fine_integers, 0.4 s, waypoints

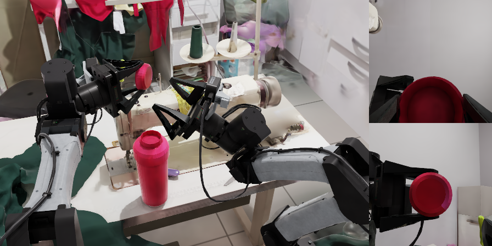R 242 -27 380, 51 69 51, 79 -61 3, 98. L 280 25 415, 33 -94 4, 2 5 100, 59. Camera -459 171 888, 74 -25 -63, -32 -95 0
24151,-2748,38003,-11114,-5918,-20045,9820,27989,2493,41477,15056,2812,2388,5881

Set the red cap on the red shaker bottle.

26811,544,41115,-11029,-5904,-20038,9820,27995,2515,41485,15063,2813,2392,1777
